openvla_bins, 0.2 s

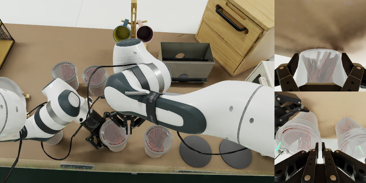R -30 143 751, -2 80 60, 100 0 4, 11. L -99 204 865, 60 67 44, 48 -74 47, 83. Camera 857, 4 -53 -85

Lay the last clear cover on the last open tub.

128 128 128 128 128 128 7 128 128 128 128 128 128 125
